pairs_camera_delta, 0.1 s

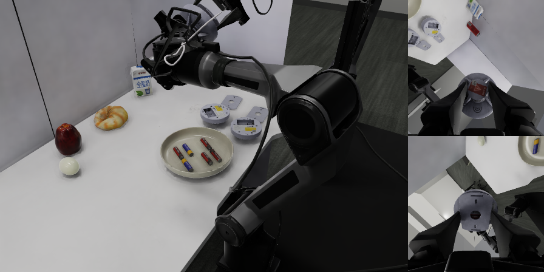R 4 -263 759, -63 73 -27, 67 68 30, 60. L -33 -218 742, 9 -45 89, -70 -66 -27, 43. Camera 651, -1 -80 -60

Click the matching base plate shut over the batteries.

R: position x=-4 y=+6 z=+3 rotation rx=+0.1 ry=+0.0 rz=-0.3 grip=-16 | L: position x=+2 y=+0 z=+0 rotation rx=+0.0 ry=+0.7 rz=+0.4 grip=-23
